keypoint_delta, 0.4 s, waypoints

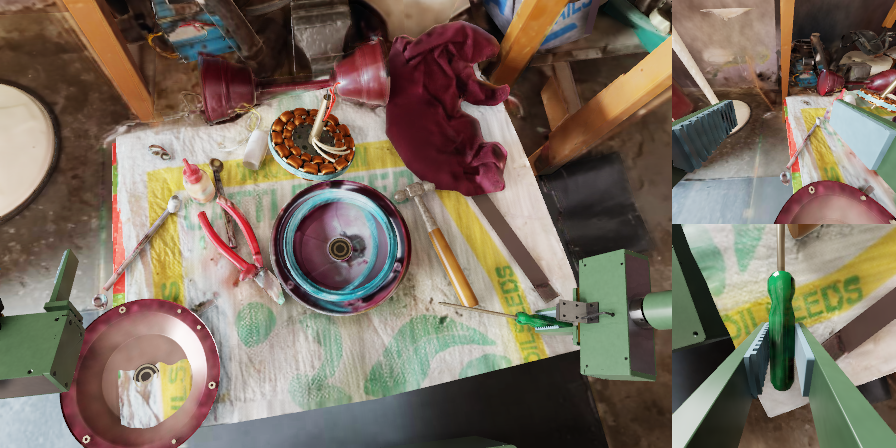R 346 704 104, -31 95 6, 16 -1 99, 20. L -339 555 142, -9 38 92, 99 -2 10, 86. Camera 743, 4 94 34, 100 -4 0

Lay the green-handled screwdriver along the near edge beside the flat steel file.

R505501495505500516498501476 L500500500
